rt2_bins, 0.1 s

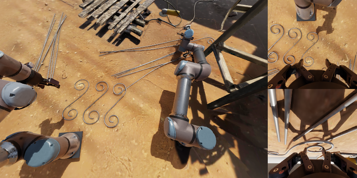R 1020 -723 20, 63 -47 -62, 59 81 -1, 61. L 352 473 228, 5 2 -100, 4 100 2, 87. Camera 81 -12 788, 38 -6 -92, -7 -100 3

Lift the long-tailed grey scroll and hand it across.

0 118 142 131 128 128 135 194 128 128 128 128 128 128 1
